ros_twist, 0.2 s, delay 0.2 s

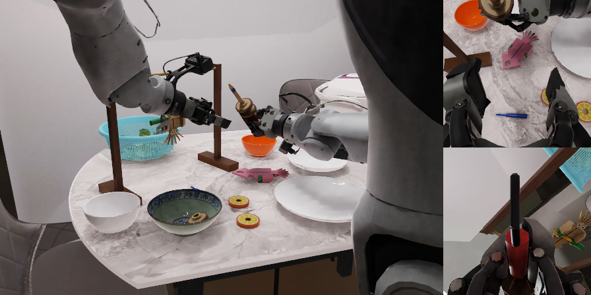R 490 -128 165, 100 5 -1, -4 74 -67, 7. L 442 19 195, -6 -91 -42, -99 9 -6, 68. Camera -193 560 407, 71 -63 -32, -66 -75 0

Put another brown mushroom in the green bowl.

right_twist: {linear: {x: 0.000, y: 0.000, z: 0.000}, angular: {x: 0.00, y: 0.00, z: 0.00}}
right_gripper: {position: 0.000}
left_twist: {linear: {x: 0.030, y: -0.108, z: 0.057}, angular: {x: -0.31, y: 0.06, z: 0.24}}
left_gripper: {position: 0.069}
